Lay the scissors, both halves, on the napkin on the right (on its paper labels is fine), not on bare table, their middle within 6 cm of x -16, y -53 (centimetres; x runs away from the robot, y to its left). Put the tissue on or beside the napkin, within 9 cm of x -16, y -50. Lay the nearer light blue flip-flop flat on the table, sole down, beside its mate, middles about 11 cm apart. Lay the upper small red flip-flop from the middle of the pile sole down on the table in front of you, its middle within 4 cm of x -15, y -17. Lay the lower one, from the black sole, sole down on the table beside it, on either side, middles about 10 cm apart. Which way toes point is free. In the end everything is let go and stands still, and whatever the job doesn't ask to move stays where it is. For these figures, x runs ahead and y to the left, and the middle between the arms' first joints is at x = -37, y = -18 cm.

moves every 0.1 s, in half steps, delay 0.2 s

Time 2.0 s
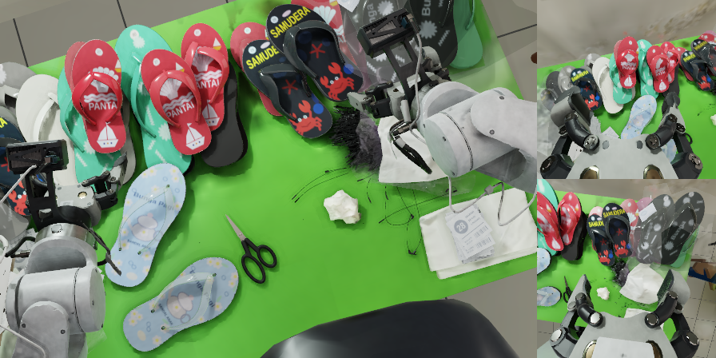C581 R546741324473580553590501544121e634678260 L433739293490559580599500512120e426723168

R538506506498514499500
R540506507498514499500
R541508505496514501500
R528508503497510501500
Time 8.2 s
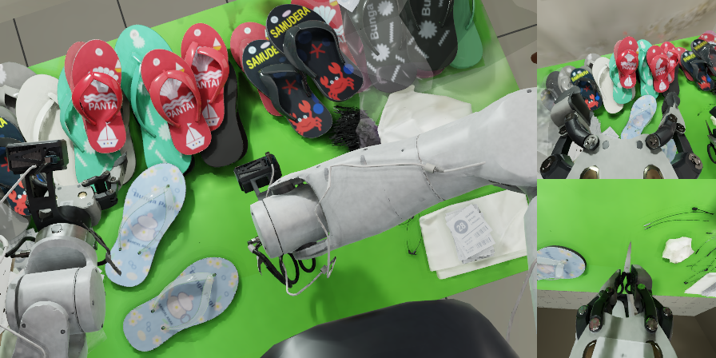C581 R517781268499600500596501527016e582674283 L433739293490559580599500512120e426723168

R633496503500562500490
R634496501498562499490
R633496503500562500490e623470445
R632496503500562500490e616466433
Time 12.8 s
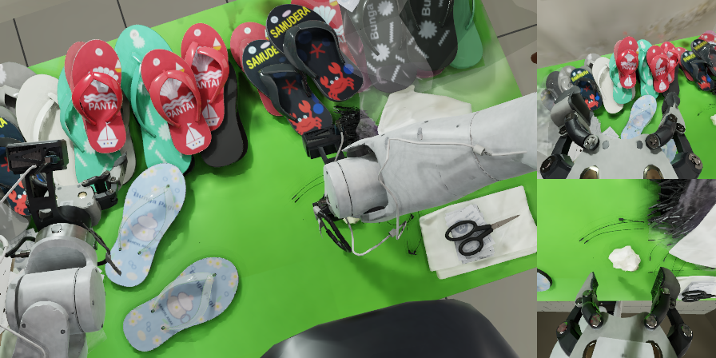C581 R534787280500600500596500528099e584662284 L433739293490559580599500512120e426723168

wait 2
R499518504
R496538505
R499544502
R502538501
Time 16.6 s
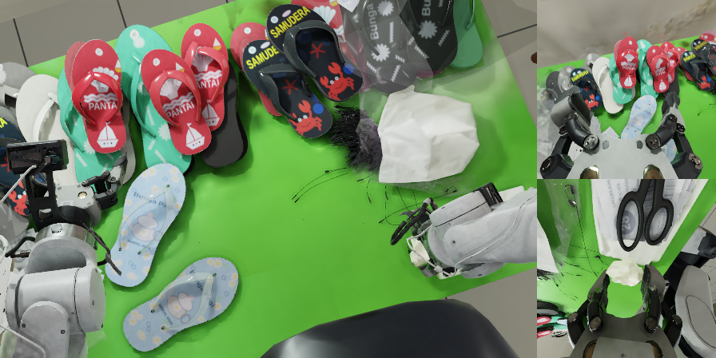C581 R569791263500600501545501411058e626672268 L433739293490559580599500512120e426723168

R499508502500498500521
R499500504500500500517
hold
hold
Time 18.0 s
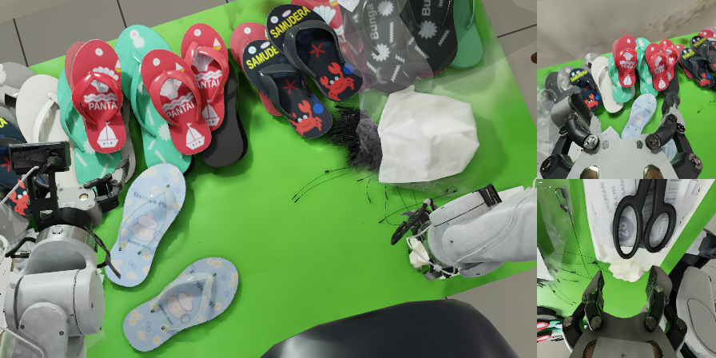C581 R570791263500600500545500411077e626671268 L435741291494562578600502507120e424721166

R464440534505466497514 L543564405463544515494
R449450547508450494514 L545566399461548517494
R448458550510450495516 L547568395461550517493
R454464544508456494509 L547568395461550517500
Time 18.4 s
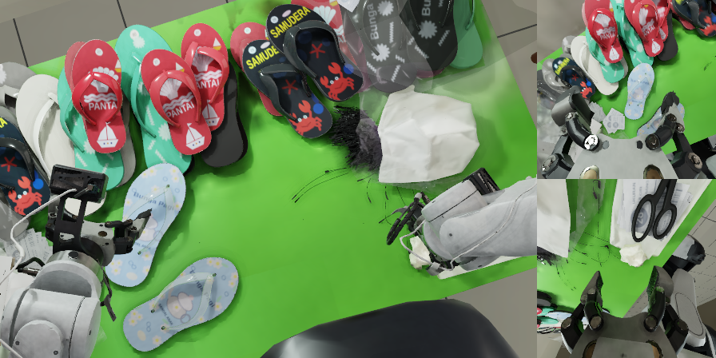C581 R564780268503600502564500424089e623665270 L443753273508579561596510474115e417714160

R466476533506468496508 L549570394460548519494
R476484524504480499505 L550568396461548517500
R490492511503490499500 L546562410463550515495e477488539
R496496505 L540562421463550515500e483500553
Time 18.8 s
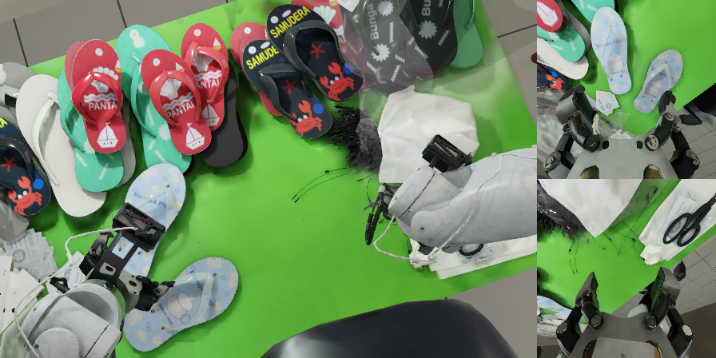C581 R557775274505600507581500441101e615661275 L453767251514594531579508440109e411708161

L529566442475534513500
L526568464486518506500
L519558479493508502500e504508514
L513546494e497500516
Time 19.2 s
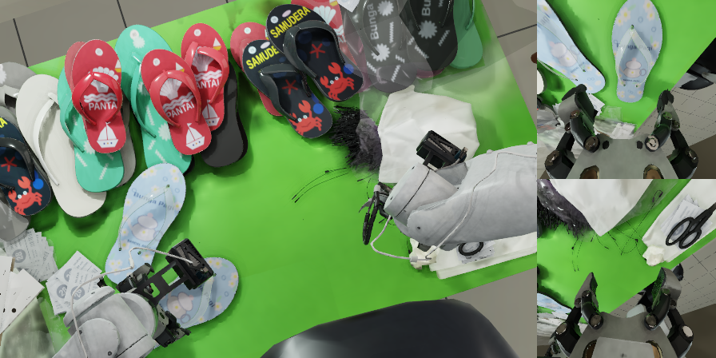C581 R556774275505600508582500443102e614660276 L460781238511599509561501421106e410709167

L500524500
L497508501
L499500504
hold
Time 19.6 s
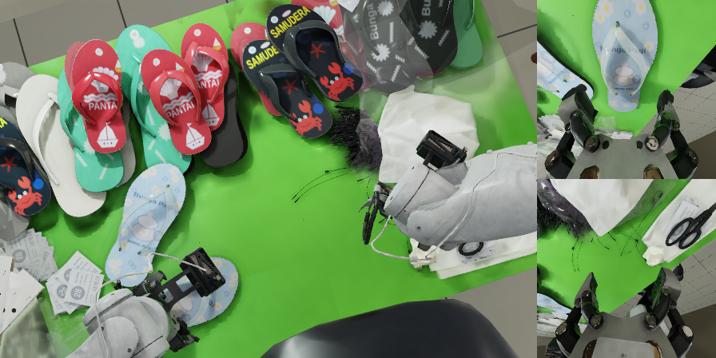C581 R556774275505600508582500443102e614660276 L462786237511599508560500420106e410710169

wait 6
L501520503
L505540504
L506544500
L506538500
L503520499498500499460e499502508
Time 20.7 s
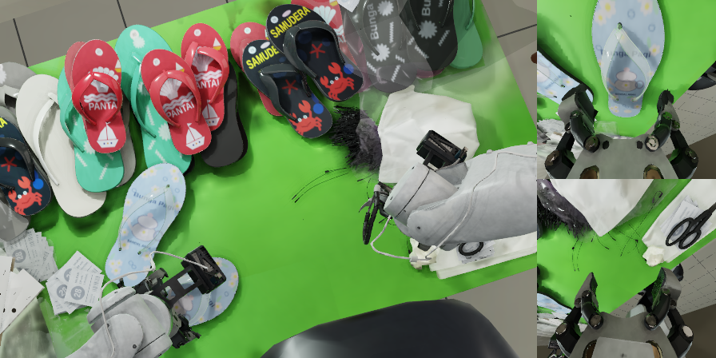C581 R556774275505600508582500443102e614660276 L462792238511599509560501420106e412711169

L501506498498500499460e494496506
L497500501500500500460
L498500499500500500460
L498500499500500500460
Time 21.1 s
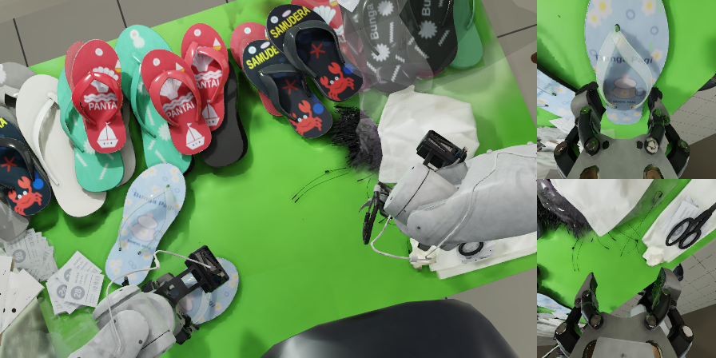C581 R556774275505600508582500443102e614660276 L463795238511599508560500420077e412712170

L498500499500500500460
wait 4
L501482504
L501464509
L514464540503480499490
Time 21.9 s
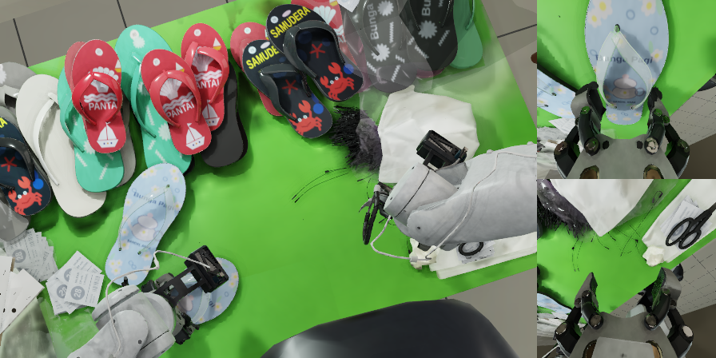C581 R556774275505600508582500443102e614660276 L462794237511599507560499420076e413713171

L522474562503462499490
L536486585503452499490e538544563
L537494600503446499490e546542580
L531504579503462499490
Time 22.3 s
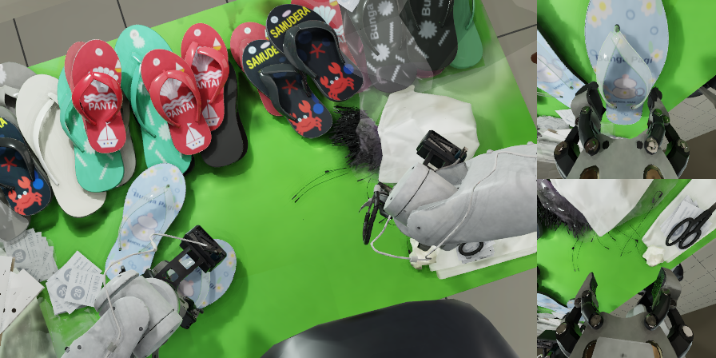C581 R556774275505600508582500443102e614660276 L465789248508599510578500437076e417717176

L521512551501476498490
L512526523499490497490
L507532511e496494520
L506520502500500500514e489490515
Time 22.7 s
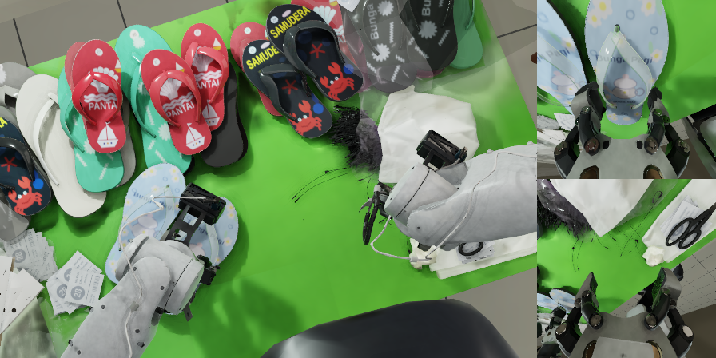C581 R556774275505600508582500443102e614660276 L469792259506599512589500454076e422722186

L499504502501500503513
L501498503502500501511
hold
L504498501
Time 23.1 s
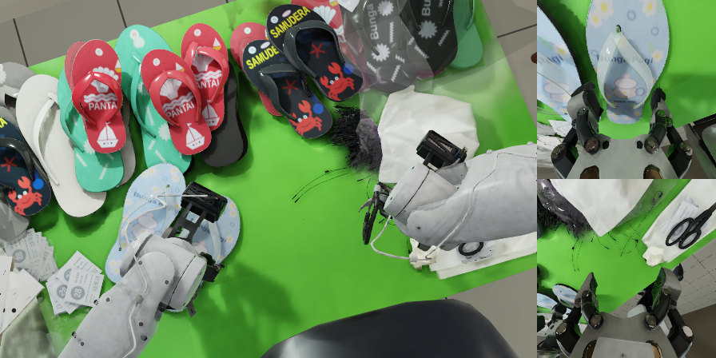C581 R556774275505600508582500443102e614660276 L469795259506599512589500455088e422721187

L506498502
L504498501
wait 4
R485498508502496501500 L502482501
R467496517504490499500 L502464501
R437494532511480499500 L493434502
R413492541517472499500 L485414501e453460521
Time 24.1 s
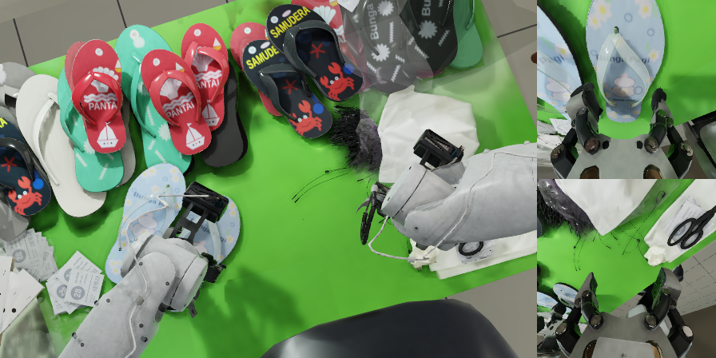C581 R553773276505599510584501445102e609660277 L470791259506599512589500454088e420720188

R394490550520466498500 L451422503502498501500e434440510
R385490551521462499500 L415442502504498501500
R380488554521462499500 L385458498504494501500
R382490552521462499500 L374464493502492501500
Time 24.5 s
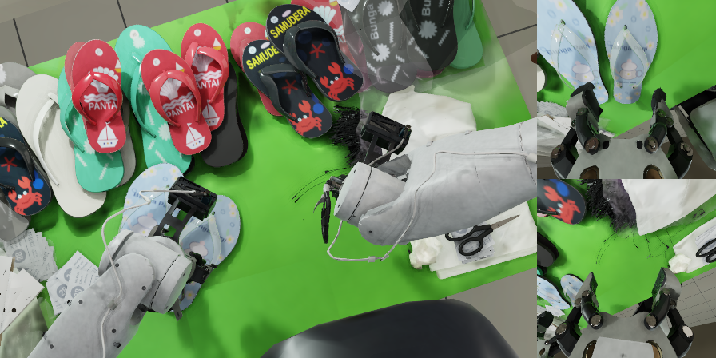C581 R533771286502597524594506467102e592659282 L462776259507599513589499455088e411711187

R379488555521462499500 L366470486501490503500e437404454
R382490552521464499500 L367468488501490503500e443398456
R380488554521464499500e396486483 L373468490501492504500
R382490552521464499500e395480474 L384470496501492503500
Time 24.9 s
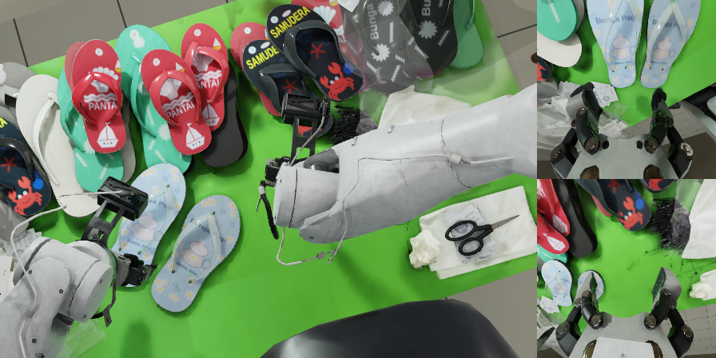C581 R508768298494592539600508496102e573659283 L438769258508599515592499460088e400696179

R384482561523462499500 L415484491499494502500
R385484562524464497500 L440492491
R392490560524464497500 L471500491
R399500553521464499500 L487502494
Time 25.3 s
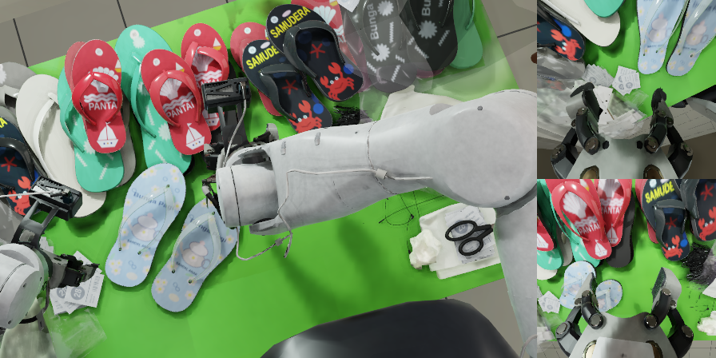C581 R484765308483585549597505525102e554659278 L421764258507598516593500463088e395684174

R423516551515476499500 L496504492
R440528550509488499500 L496504492
R465534537 L498504493
R481534527e489556494 L498504493
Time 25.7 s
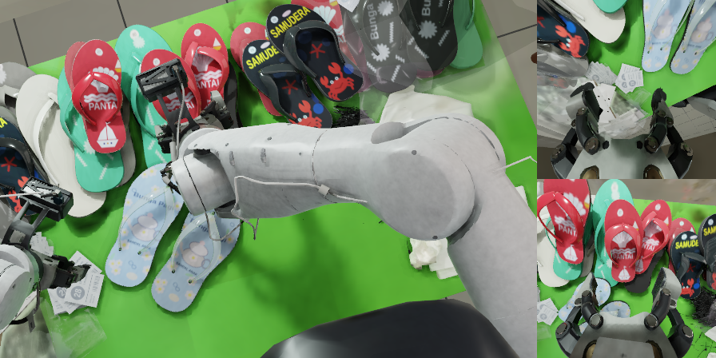C581 R466767319473580554590501543102e542664273 L419764258506598516593500463088e395683174

R493522515e502538501 L497502495
R501514503
R504504501
R503502503
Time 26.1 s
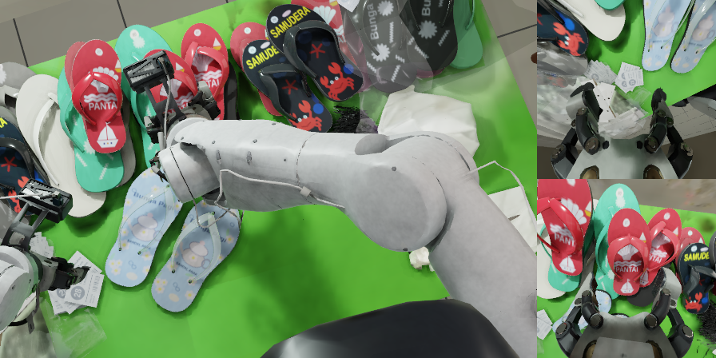C581 R463771322473579555590500544102e539671271 L419764257506599516593500464088e395683173

R503502503
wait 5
R494516511
R491532522
R489538522
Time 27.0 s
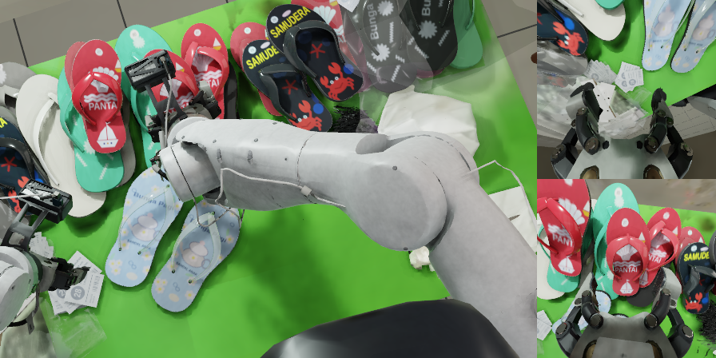C581 R464772323474579555590500543102e539673270 L419764257506599516593500464088e395683173

R490534518
R493518508500500500460e499534491
R496506501500500500460e504518499
R497502497499502502460
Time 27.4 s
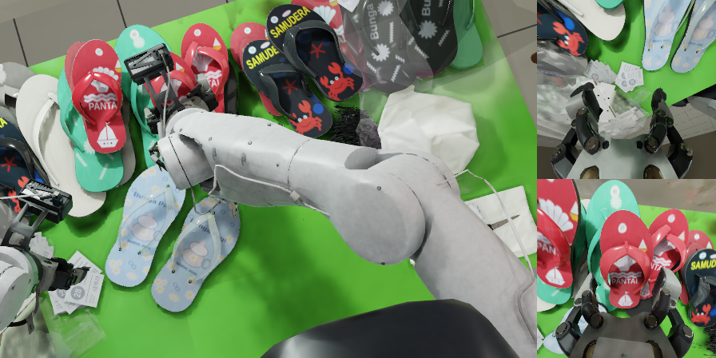C581 R462778327474579555590499543090e537680268 L419764257506599516593500464088e395683173

R499500497500500500460
R499500497500500500460
R499500497500500500460
hold
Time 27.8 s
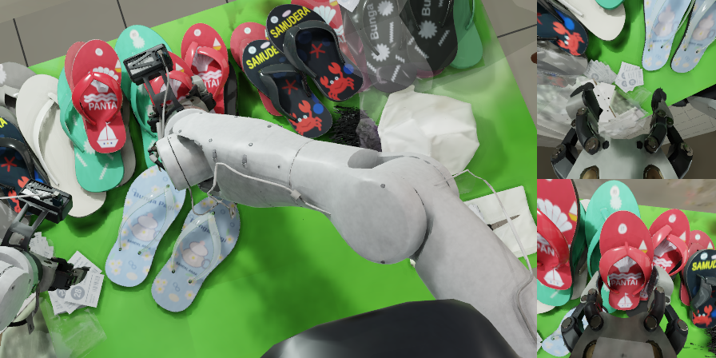C581 R462778327474579555591500543082e537681268 L419764257506599516593500464088e395683173

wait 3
R500482494
R502464488
R509440478
R517428466
R533454437492504499490e548452534
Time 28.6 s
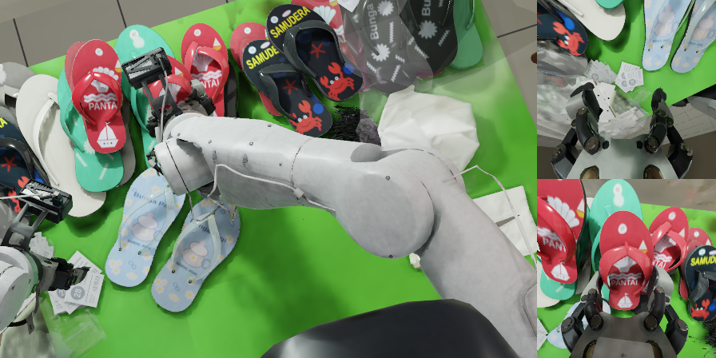C581 R463773323475580555591500542082e540676271 L419764257506599516593500464088e395683173

R547484419485510495490e549476531
R558512399481512494490
R558520393482510496490
R565528389480510496490
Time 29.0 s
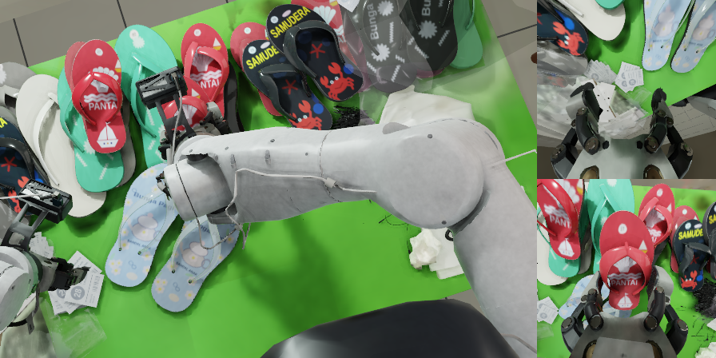C581 R472768308481584550593500536082e549669276 L419764257506599516593500464088e395683173

R567530385481510494490e526506511
R564530386481512494490e513500504
R566526393483510493490
R566526395483510494490
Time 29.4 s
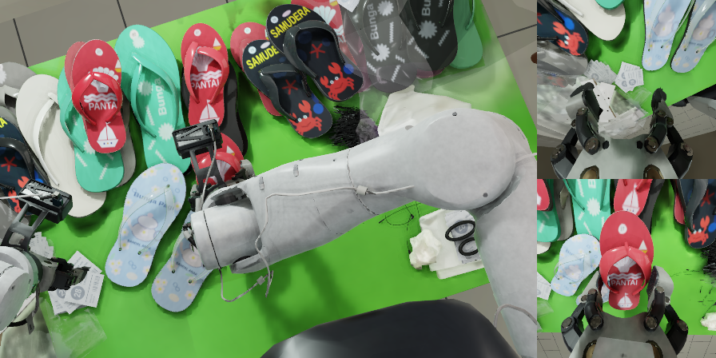C581 R486774284488591540596500528082e555672279 L419764257506599516593500464088e395683173

R566530387481510494490
R557538401483510494490e481496494
R551546415485508495490e470492490
R540552448497502497490
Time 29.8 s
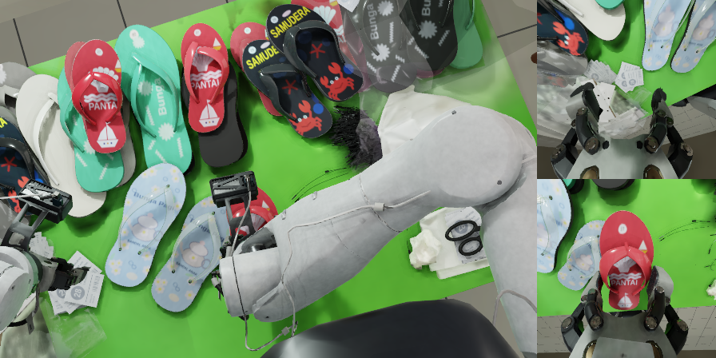C581 R499780262495596527598500519082e557675280 L419764257506599516593500464088e395683173

R530564459
R521558469
R509542484e483522488
R500520500500502500515e485504493
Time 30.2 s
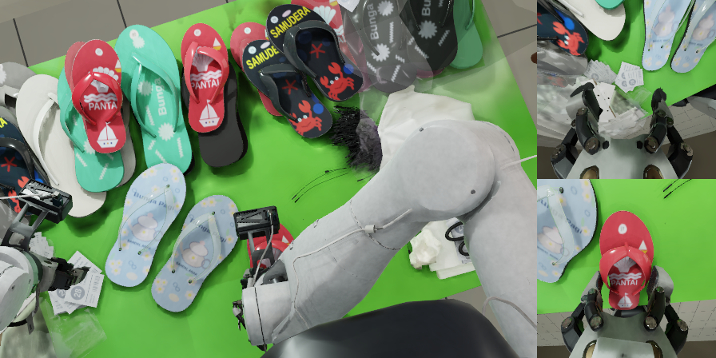C581 R505791252496597526598499519081e553678278 L419764257506599516593500464088e395683173

R501508503501500498515
R501502504500500500513
hold
R501500504
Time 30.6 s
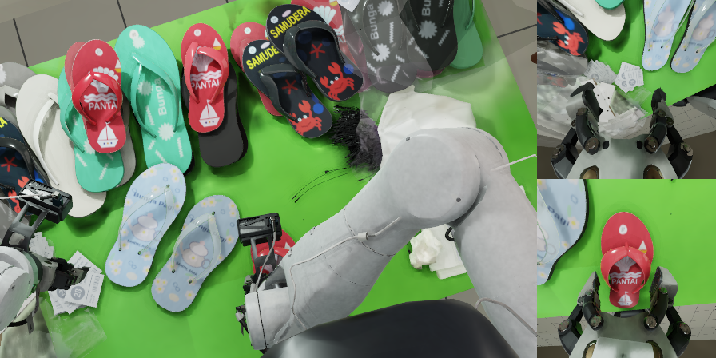C581 R505794252497597525598499518095e551680277 L419764257506599516593500464088e395683173

R501500504
R501500504
hold
hold
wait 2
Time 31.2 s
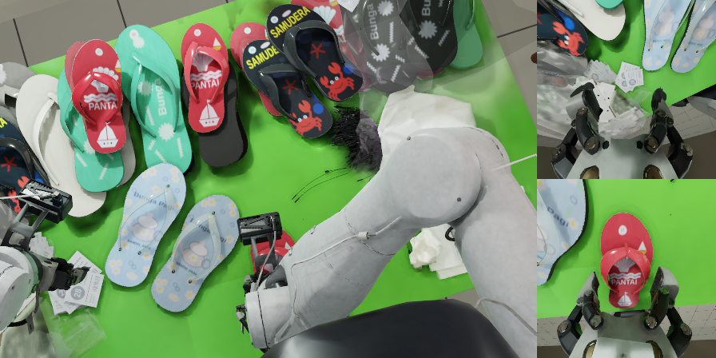C581 R505794252496597525598499518095e551679277 L419764257506599516593500464088e395683173

R500482500
R500466500
R493448517504500501500
R488438532
R473450569509498505500
R464466598515496507500e501450503
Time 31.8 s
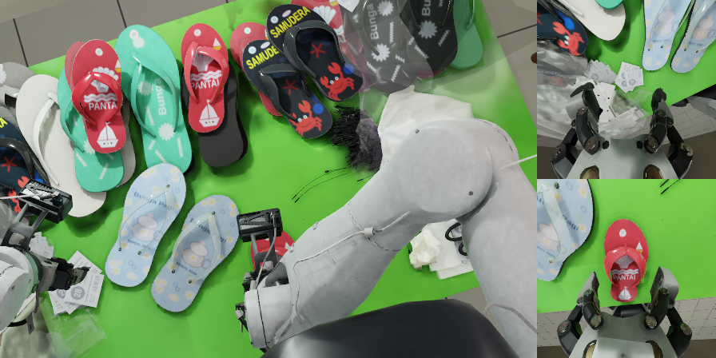C581 R505785255497596527598499518095e552673278 L419764257506599516593500464088e395683173

R462474618517498507500e494452498
R460474624519498506500
R461474626519498506500
R462476622517498507500
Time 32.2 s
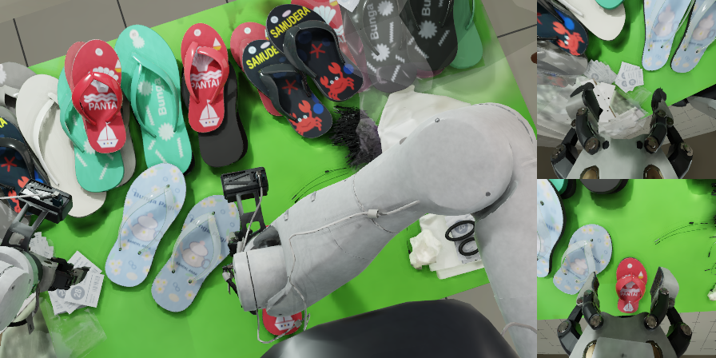C581 R497779277491593536598502521095e554665279 L419764257506599516593500464088e395683173

R464476625517500507500
R464476625517500507500e485486493
R460476624517498507500e480492491
R460474624517498506500
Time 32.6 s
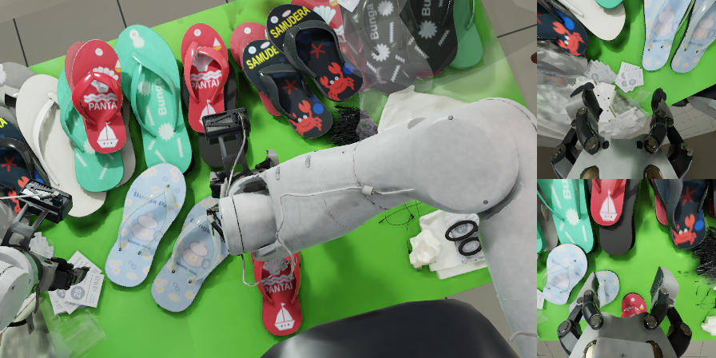C581 R489775301485588546597505523095e553662278 L419764257506599516593500464088e395683173

R464482619517498506500
R462492610517498507500
R470512591511498504500
R475526576506500502500e482566490
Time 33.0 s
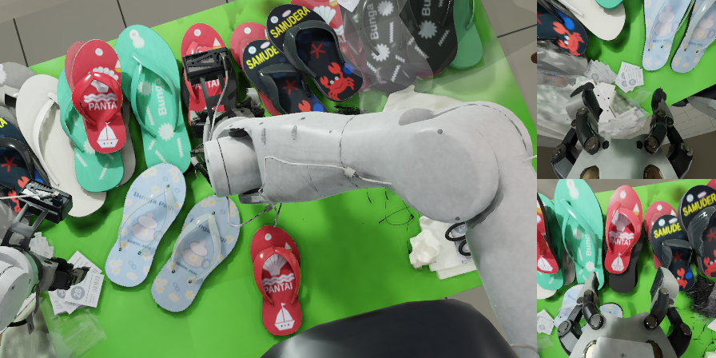C581 R481770326479580556596507526095e549665276 L419764257506599516593500464088e395683173

R482534549e488566492
R489536526
R491524508
R496510499
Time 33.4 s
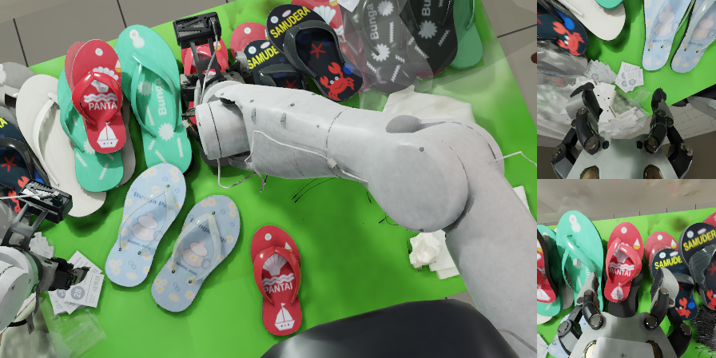C581 R477775338479579558596507526095e546673275 L419764257506599516593500464088e395683173

R497504497
R497504495
R497504495
R497504495
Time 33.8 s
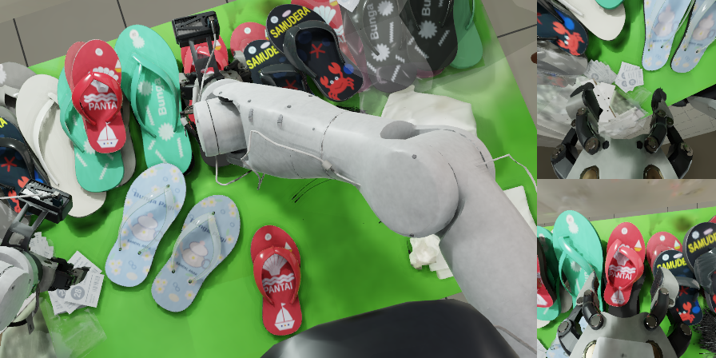C581 R477776339479579558596507526095e545676274 L419764257506599516593500464088e395683173

R499502496
hold
hold
hold
hold
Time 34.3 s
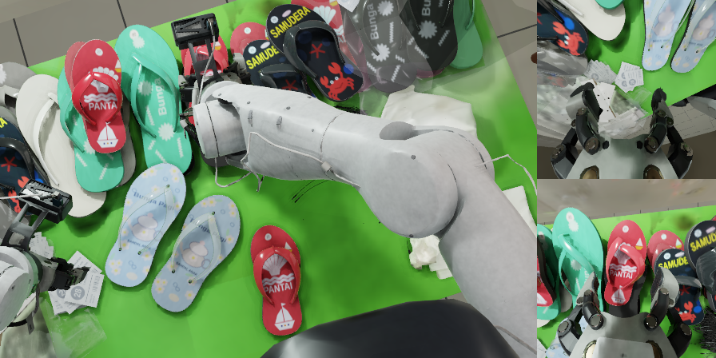C581 R477776338479579558596507526095e545677274 L419764257506599516593500464088e395683173

R498510508
R495518515
R492528518
R491530520
R493526517
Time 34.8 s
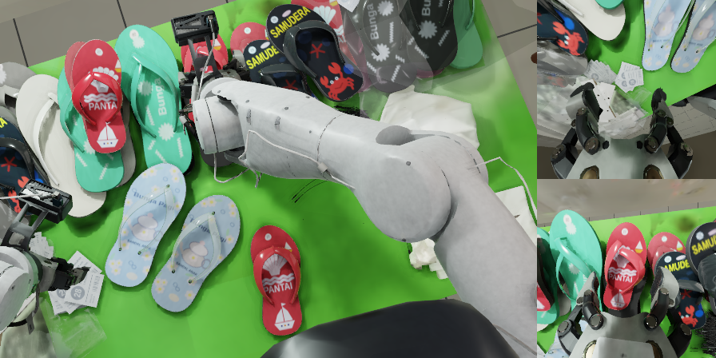C581 R476779341479579558596507526095e543681272 L419764257506599516593500464088e395683173

R494522513
R496512505500500500460
R500506500500500500460
R500502500500500500460
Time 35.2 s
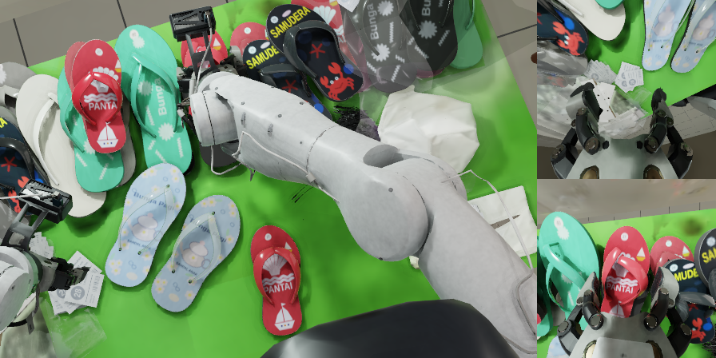C581 R475783344479579558596507526084e540687268 L419764257506599516593500464088e395683173

R500502500500500500460
R500502500500500500460
R498500499500500500460
R498500499
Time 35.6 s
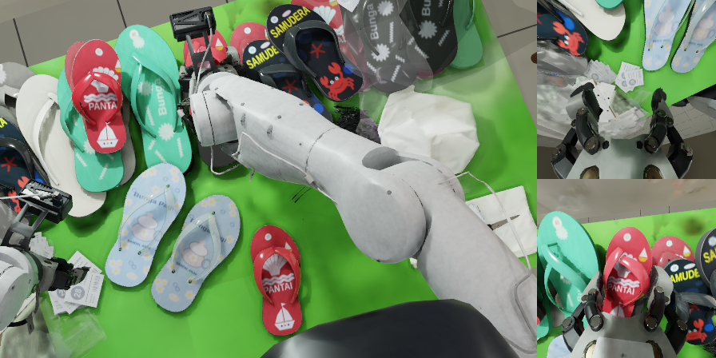C581 R475783344479579558596507525080e540688268 L419764257506599516593500464088e395683173

hold
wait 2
R502484492
R502466486
R511438474
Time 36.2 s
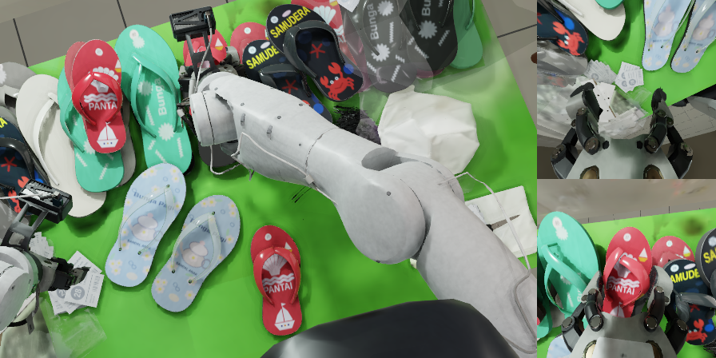C581 R475783343479579558596507526080e541685270 L419764257506599516593500464088e395683173

R520422464
R539446439497496501490e571422546
R554476419496496501490e579448540
R567502398491496501490
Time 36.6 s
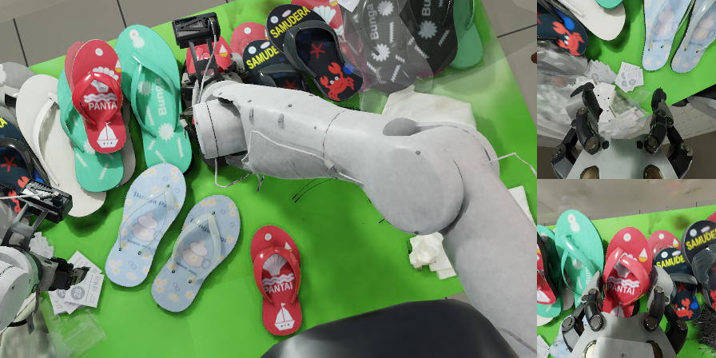C581 R479772335479579558596507526080e550672276 L419764257506599516593500464088e395683173

R569508392493496502490
R575510392494496500490
R573512391492496499490
R575512392492496499490
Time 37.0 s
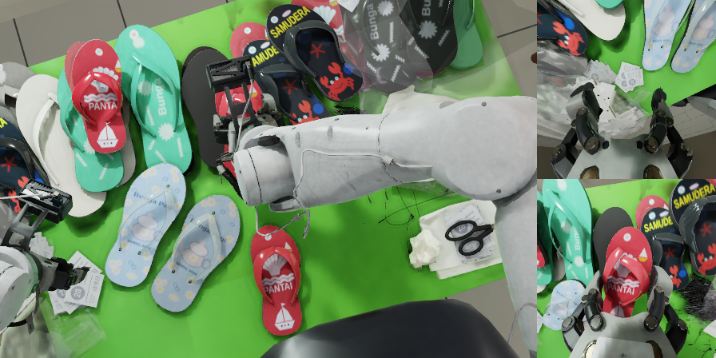C581 R494774313477581554596509528080e564667282 L419764257506599516593500464088e395683173

R576512394494496500490
R577514392494496500490
R576518388491496501490
R577520386489496501490
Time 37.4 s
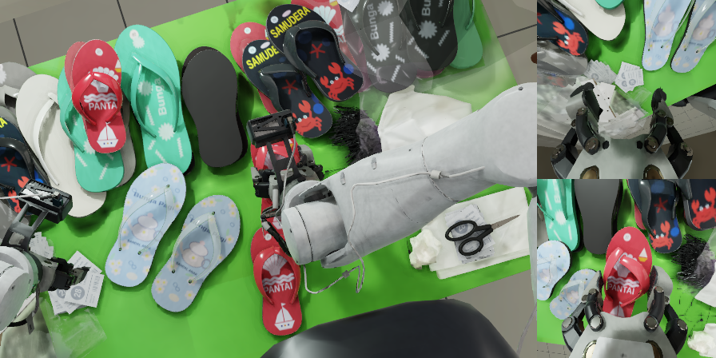C581 R509776292475583550595510530080e575668284 L419764257506599516593500464088e395683173

R578520389492496499490
R566528406492498499490
R556538419492498499490
R543550440
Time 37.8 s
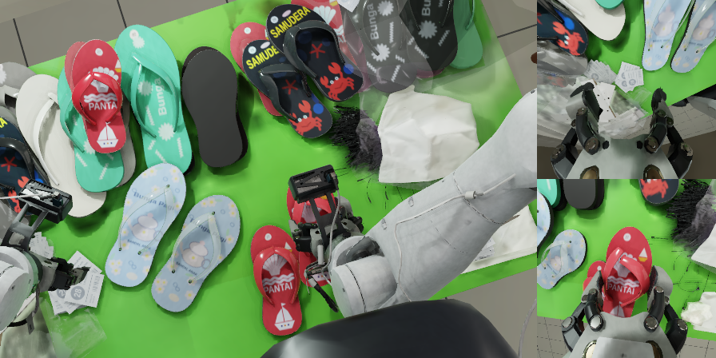C581 R523781271473585545594512532080e581673284 L419764257506599516593500464088e395683173

R536564448499500497460
R521554469499500497460
R500500500500500500463
R500500500500500500479
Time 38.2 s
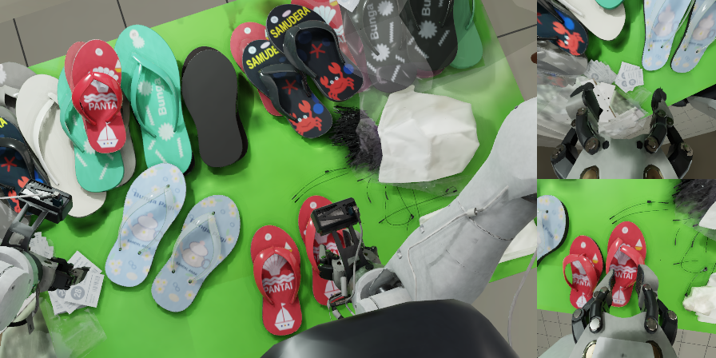C581 R529788264473585546594512533021e582681283 L419764257506599516593500464088e395683173

R498492506
R499490504
R499492504
R501496504
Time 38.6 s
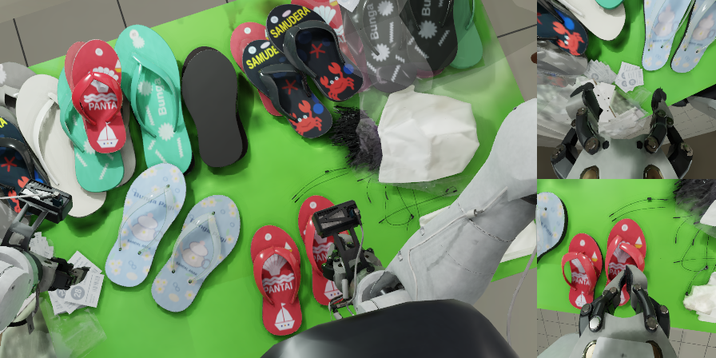C581 R529787263473585545594512533000e583681283 L419764257506599516593500464088e395683173

R499496504
R499496504
R499480502494502498500
R500462500487506494500
R496456492482510492514
R494460481476512490512
